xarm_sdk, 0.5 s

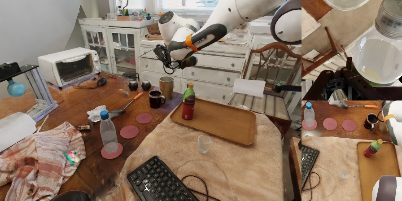R 725 -366 201, 1 -61 -79, 80 -47 37, 63. Camera 378 525 532, 45 -72 -53, -85 -52 -2
arm.set_servo_cartesian([724.8, -366.1, 201.4, 154.9, 28.9, 46.8])
arm.set_gripper_position(638)

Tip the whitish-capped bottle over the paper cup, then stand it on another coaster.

arm.set_servo_cartesian([727.2, -347.2, 234.6, 165.2, 2.4, 51.7])
arm.set_gripper_position(239)
